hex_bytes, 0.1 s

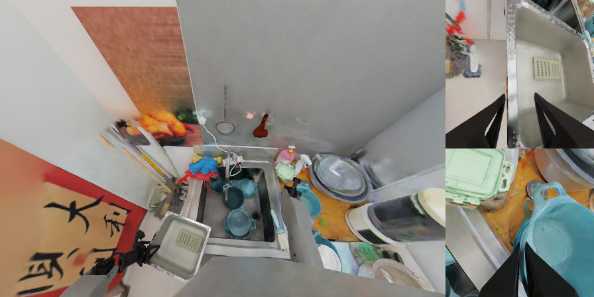R 466 849 285, 49 82 31, 76 -23 -60, 8. L -369 864 5, 55 74 39, 83 -45 -32, 52. Base. Camera 1159, 0 79 62, 100 0 0

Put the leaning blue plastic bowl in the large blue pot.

7F77FD811800800800F3D8487AC7D783F82A802600800800800
